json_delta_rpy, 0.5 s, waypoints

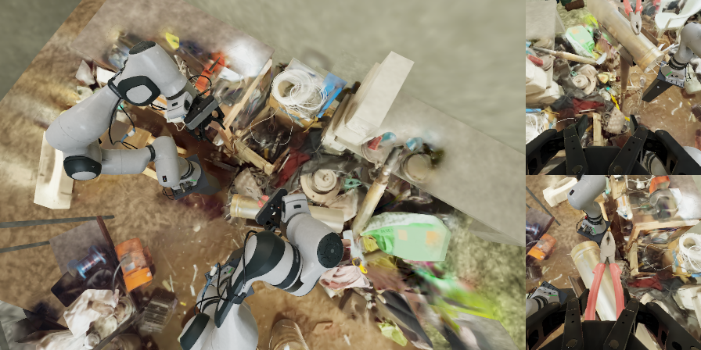R 371 -51 619, -18 34 -92, 89 45 -1, 59. L 293 292 606, 20 -52 -83, -92 -38 2, 72. Camera 346 -29 1394, 6 13 -99, 91 -41 0

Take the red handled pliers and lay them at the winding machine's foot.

{"right": {"position": {"x": 3.5, "y": 50.9, "z": 0.5}, "rotation": {"roll": 1.5, "pitch": -0.1, "yaw": -2.0}, "grip": 0.21}, "left": {"position": {"x": 8.9, "y": -79.0, "z": 31.8}, "rotation": {"roll": -5.6, "pitch": -3.7, "yaw": 1.7}}}
